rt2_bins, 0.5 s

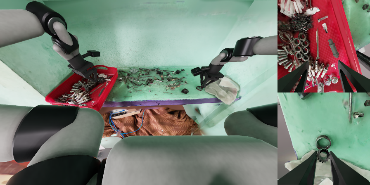R 476 -343 44, -1 -3 -100, 100 4 -1, 27. L 438 312 109, 18 -10 -98, -50 -86 0, 59. Base. Camera 66 64 391, 69 -1 -72, 0 -100 1

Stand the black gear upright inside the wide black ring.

0 125 143 122 128 128 129 207 128 128 128 128 128 128 85 128 128 128
